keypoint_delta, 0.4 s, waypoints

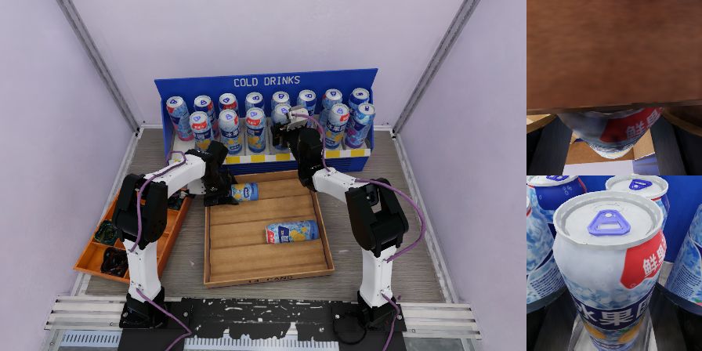R 53 670 654, -36 -4 93, 93 0 36, 64. L -123 851 486, 15 99 7, -11 -6 99, 71. Camera 892, -1 83 56, 100 2 0

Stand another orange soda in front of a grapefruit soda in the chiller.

R503530493486519496515518506 L498497499506503453496498547
